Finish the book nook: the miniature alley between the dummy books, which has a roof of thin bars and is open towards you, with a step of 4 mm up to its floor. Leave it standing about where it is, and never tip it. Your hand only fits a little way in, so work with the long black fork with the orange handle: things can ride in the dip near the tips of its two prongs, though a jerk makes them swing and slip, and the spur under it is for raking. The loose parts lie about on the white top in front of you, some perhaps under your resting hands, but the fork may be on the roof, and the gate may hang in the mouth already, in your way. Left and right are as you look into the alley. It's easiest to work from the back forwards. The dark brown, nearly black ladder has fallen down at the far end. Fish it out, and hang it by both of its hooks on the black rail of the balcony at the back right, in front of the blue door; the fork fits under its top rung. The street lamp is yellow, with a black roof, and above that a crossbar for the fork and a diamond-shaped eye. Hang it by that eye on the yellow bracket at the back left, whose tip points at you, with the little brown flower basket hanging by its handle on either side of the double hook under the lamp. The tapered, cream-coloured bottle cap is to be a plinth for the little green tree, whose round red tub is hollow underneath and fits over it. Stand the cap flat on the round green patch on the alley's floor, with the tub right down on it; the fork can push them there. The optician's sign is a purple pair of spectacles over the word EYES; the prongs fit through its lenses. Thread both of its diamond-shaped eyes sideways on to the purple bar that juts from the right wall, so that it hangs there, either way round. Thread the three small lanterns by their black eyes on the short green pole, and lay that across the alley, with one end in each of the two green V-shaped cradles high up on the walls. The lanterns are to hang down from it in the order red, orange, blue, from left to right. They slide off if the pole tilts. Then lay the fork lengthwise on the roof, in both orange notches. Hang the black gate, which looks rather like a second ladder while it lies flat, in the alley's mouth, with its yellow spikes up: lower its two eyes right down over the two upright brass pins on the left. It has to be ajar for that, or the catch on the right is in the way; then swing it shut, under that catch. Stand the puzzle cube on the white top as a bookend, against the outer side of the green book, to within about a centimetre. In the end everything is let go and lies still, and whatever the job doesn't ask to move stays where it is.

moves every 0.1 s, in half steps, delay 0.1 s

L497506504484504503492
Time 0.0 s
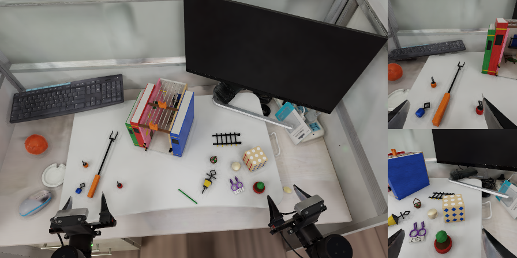C561 R561685305462509592592512537088 L424686300487510599599498514088

L497512508470510508492
L495514512454516511487
L493516512444518514491
L488518512440518514489
L487520509438518515493
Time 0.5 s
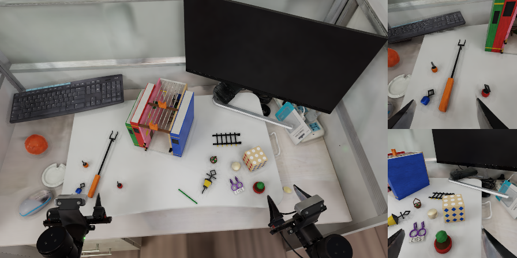C561 R561685305462509592592512537088 L421690302491542591600506507071

L484518508439516512490
L484518508438516510493
L481518507438514510490
L482516504436514511493
L482514504438514510482
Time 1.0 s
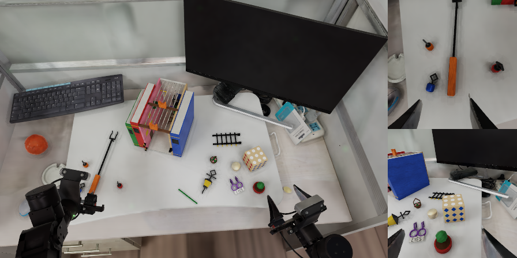C561 R561685305462509592592512537088 L417694305495580560599513491056

L481514503438514510485
L482516500436512511492
L482514500436512509500
L482512500436514509500
L482510500436514509500
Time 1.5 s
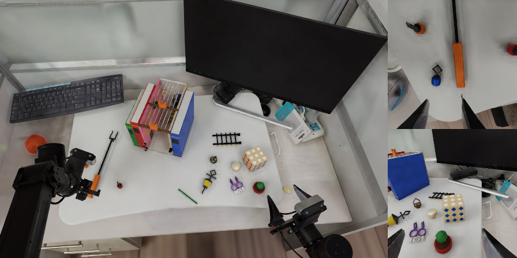C561 R561685305462509592592512537088 L411697309490599510596512474040

L482508495434514510500
L481504489431514509500
L483504497444512508500
L487506506458508505500
L495500503479504502500
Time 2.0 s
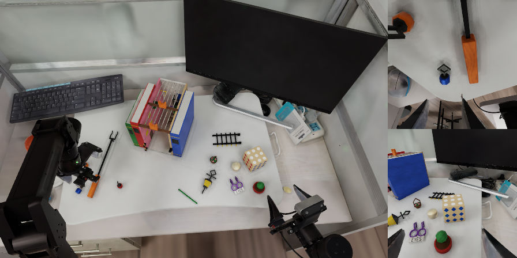C561 R561685305462509592592512537088 L407701313483594469592504462040

L499496494489502501500
L502490490
L501492493
L501494493
L501494493
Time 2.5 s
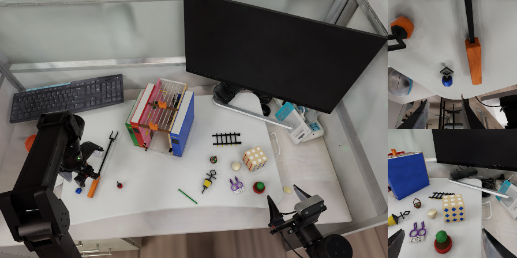C561 R561685305462509592592512537088 L407701313482592466592503461040

L502496495
L501496497
hold
hold
hold
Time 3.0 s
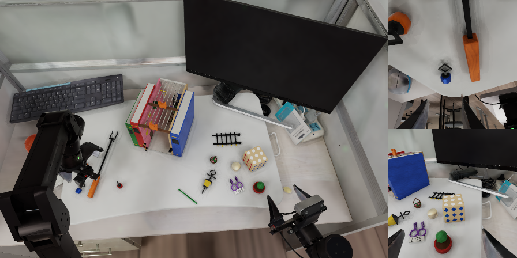C561 R561685305462509592592512537088 L407700312482592465592503461040

hold
L499514498500502500500
L497526499503504501500
L496542502503506501500
L496548506505506502500
L498542501
L498536496500504500500
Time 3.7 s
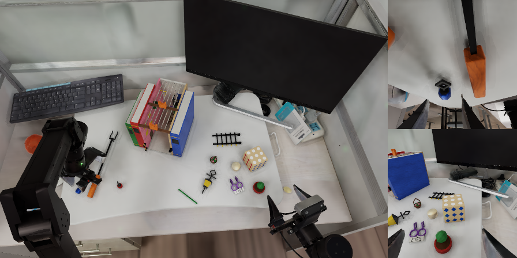C561 R561685305462509592592512537088 L407708311481592465591503458040

L499520498
L498508501
L498504501502500499467
L500504500500500500467
L500504500500500500480
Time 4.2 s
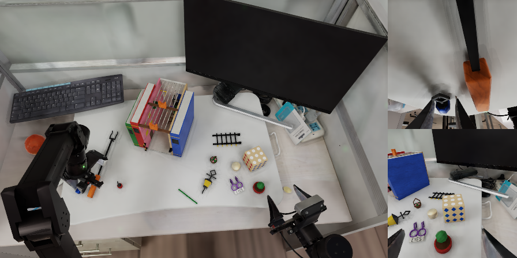C561 R561685305462509592592512537088 L407711310481592465590503457015

L501502502500500500493
L501502502500500500493
L500502500500500500493
L500480500
L501460497501502497490
L500454504518510482490
L502460513538518468490
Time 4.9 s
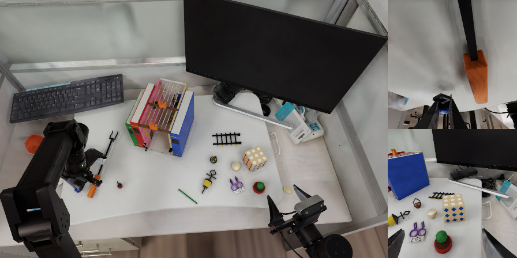C561 R561685305462509592592512537088 L407707311482593468589502455015

L499480521552520461490
L501496524556520459490
L503502523556520459490
L503500525556520459490
L503498523556520459490
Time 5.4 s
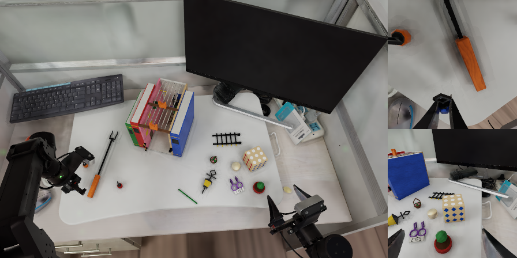C561 R561685305462509592592512537088 L405705312512599507583494445015

L502496521557518458490
L503494521558520460490
L506490521560520459490
L503490521558518460490
L503492519558516460490
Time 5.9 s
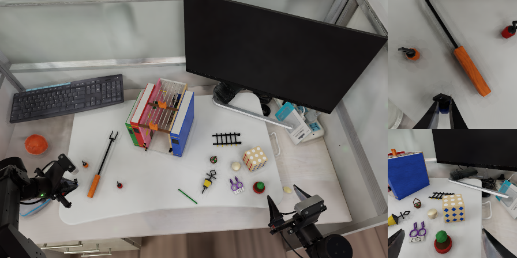C561 R561685305462509592592512537088 L404706314540583538575494435015

L503490516562520463490
L505484515567524465490
L502488513549514464490
L500494509529502463490
L499490507515498477490
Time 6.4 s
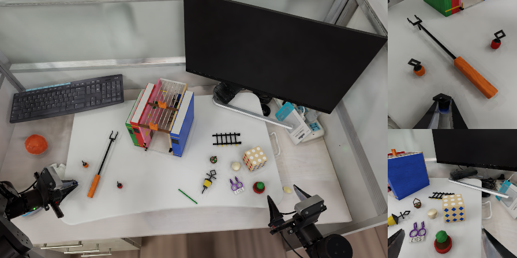C561 R561685305462509592592512537088 L404708315565550558566500425015

L501486506510498488490
L501484506509498496490
L501488506506498495490
L500488504506498495490
L500488504506498495490
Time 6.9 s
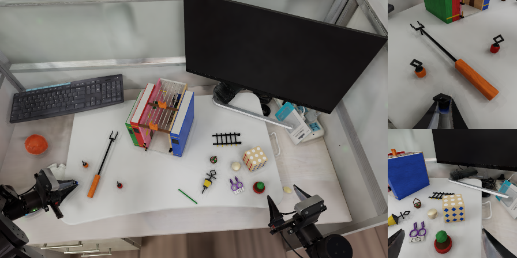C561 R561685305462509592592512537088 L403708316568543560566499425015

L502492504
L501496502
hold
hold
hold
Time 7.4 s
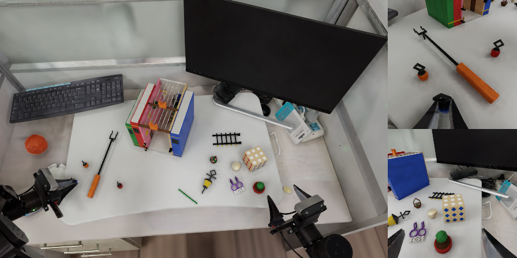C561 R561685305462509592592512537088 L404707316568541561567499426015

L498508501
L498514501
L498520501
L498520501
L500514500
L500506500
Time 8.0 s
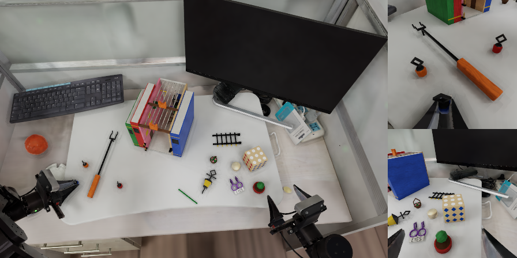C561 R562685305462509592592512537088 L403710316568541561567498426015

L500502500501500502525
L500502500501500502525
L500500500501500502519
hold
hold
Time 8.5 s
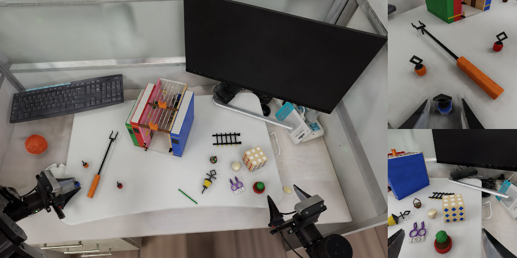C561 R562685305462509592592512537088 L403710316568541561567499426039

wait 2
L492484488
L484470477500504500500
L492438475497508504500
L511418477495512507500
L559444484494526525496
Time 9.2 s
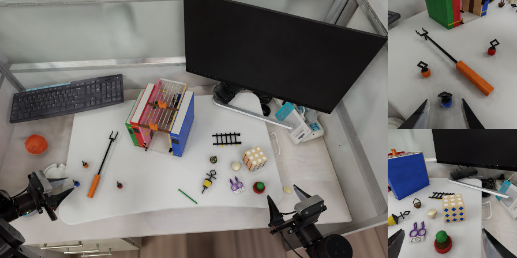C561 R562685305462509592592512537088 L401702314568541560566501425039

L598482490493540539500
L617508493491548545486
L614512495493544546488
L612512496493544546493
L610512497494542547500
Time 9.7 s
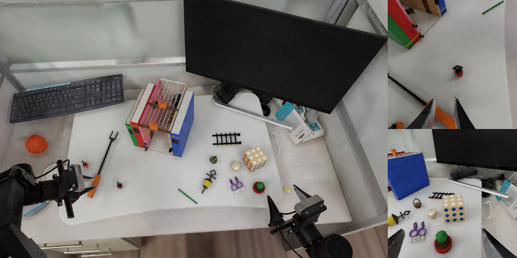C561 R562685305462509592592512537088 L426696312569563536534514407025

L609514495494542547500
L609514495497542548500
L608516498497544548500
L606514501500544549500
L606518501500544549500
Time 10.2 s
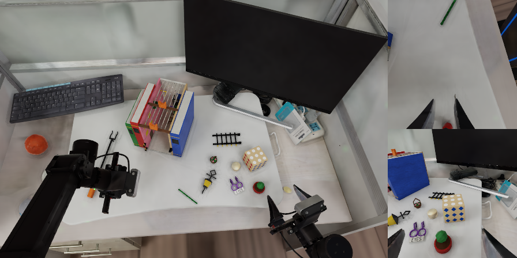C561 R562685305462509592592512537088 L455698310552585509489517402024

L605520500498544550500
L602522499498544550500
L597522497498544550500
L576518500501534538500
L557514503503526523500
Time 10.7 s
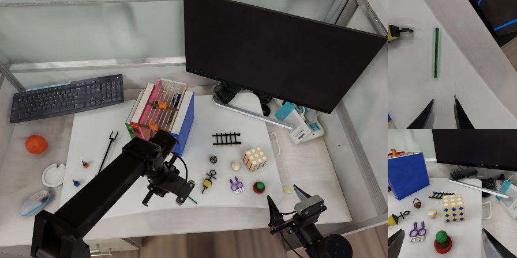C561 R562685305462509592592512537088 L484702309518598493445504416024

L523508506503512514500
L504504507502504508500
L494502505503500505500
L494502505
L495502507
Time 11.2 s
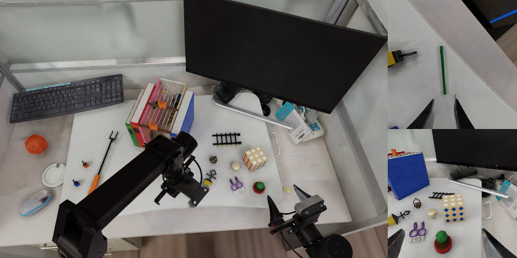C561 R562685305462509592592512537088 L488703310514599492441502419024

L495502507
L496502506
L500502504
L499500503
hold
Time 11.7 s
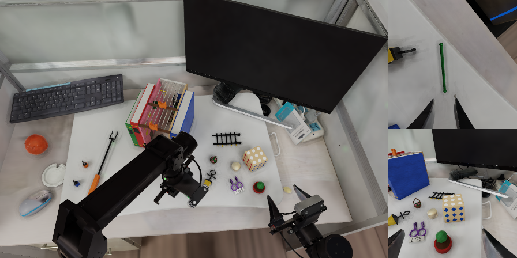C561 R562685305462509592592512537088 L487703310512599493441502419024

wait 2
L503514501
L506530504
L506544504
L505546502
L502536499
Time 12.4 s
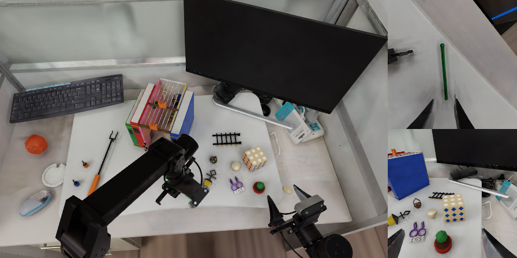C561 R562685305462509592592512537088 L488709311512599493441502419024

L499526498
L499514498
L499506498
L501504497498500501476
L499506498498500501476
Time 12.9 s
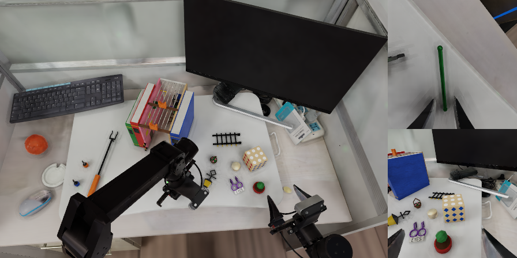C561 R562685305462509592592512537088 L488712311512599494441502419011

L499506498498500501489
L498506496
L498504496
L498504496
L498504496
L498504496
L498504496
L498504496
L498504496
L499504498
L499504498
L498504496
L498504496
L499504498
L499504498
L499504498
L499502498
L497484495
L494466492496498502498
L458444492496486502498
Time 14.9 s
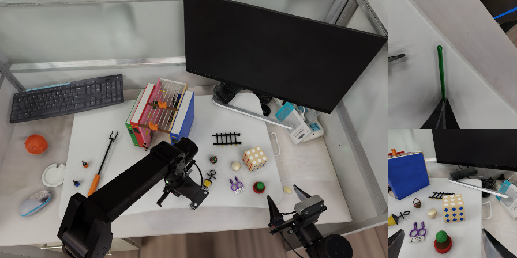C561 R561685305462509592592512537088 L487711310511599492441500419003

L425428497502472499498
L382436496504458498498
L362454492504452498498
L354468489504450498498
L356472488503450496498
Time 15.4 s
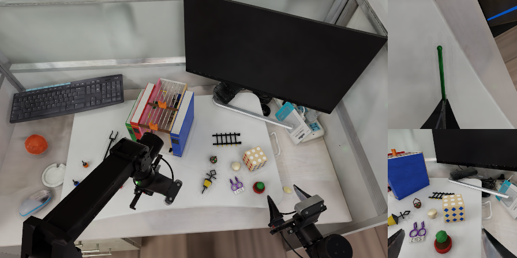C561 R561685305462509592592512537088 L464702308511599495466499406003

L360478487503450496498
L361480486503452496498
L366482486505452497498
L369484487505452497498
L371488488505452497498
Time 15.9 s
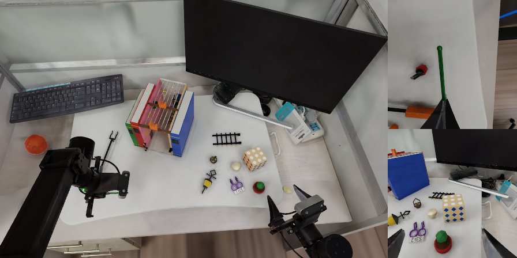C561 R561685305462509592592512537088 L429699304512599501509500400003

L372492489504452500498
L373496491504450500498
L372498494504450500498
L381502498507452501498
L391506500507454501498
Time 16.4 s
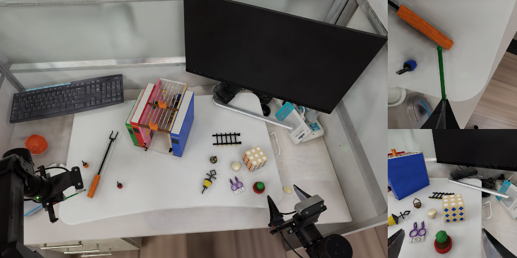C561 R561685305462509592592512537088 L398700300511599506550500413003

L424508504507468501498
L449508505504480500498
L479498508504492500498
L491492509505496502498
L497486508505498502498
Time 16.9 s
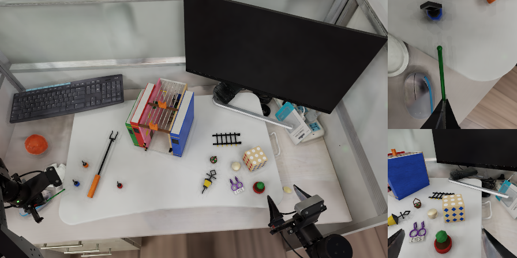C561 R561685305462509592592512537088 L385704299509599508566499425003

L497486508505500502498
L497488508
L497488508
L498488505
L500492504
L501496502
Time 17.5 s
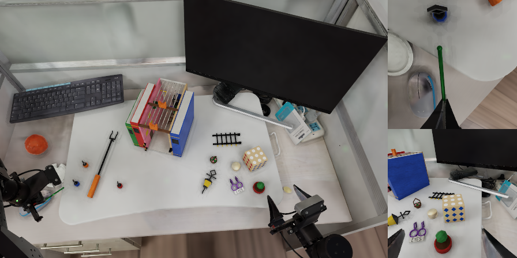C561 R561685305462509592592512537088 L384703300509599510566501425003

hold
hold
L505502506502498499498
L512506510502496499498
L518512514
L520514517500496500498
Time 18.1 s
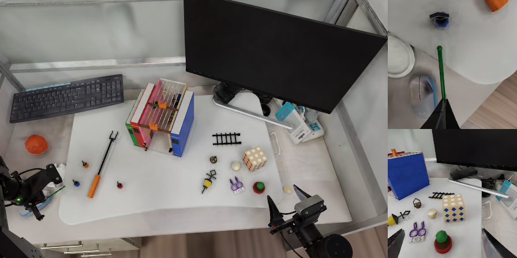C561 R561685305462509592592512537088 L386704301509599510567502426003

L516510514
L512506510
L508506507
L508504507
L504504504
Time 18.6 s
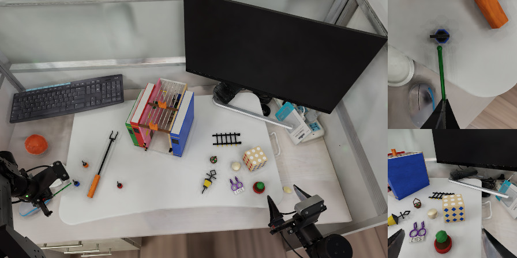C561 R561685305462509592592512537088 L389705304509599511568502426003

hold
hold
hold
hold
hold
